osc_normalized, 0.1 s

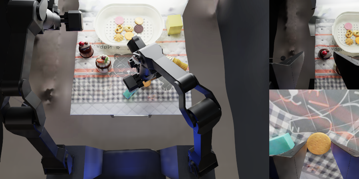R 331 -61 26, -1 0 -100, 50 -87 0, 39. L 473 247 229, 49 0 -87, 1 -100 0, 56. Camera 27 -4 862, 31 -1 -95, -1 -100 1

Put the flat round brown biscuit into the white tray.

[-0.002, 0.005, 0.024, 0.000, 0.000, 0.000, 0.26, 0.000, 0.000, 0.000, 0.000, 0.000, 0.000, -0.30]
